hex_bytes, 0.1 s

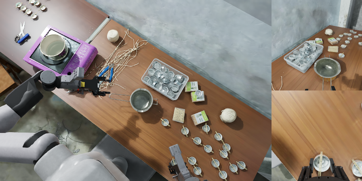R 201 1008 -106, -7 97 24, 96 0 29, 37. L -140 857 262, 90 44 3, 3 1 -100, 55. Camera 1034, 0 96 27, 100 0 0

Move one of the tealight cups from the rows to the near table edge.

8048038077FE8197FD3B480080080080080080032B
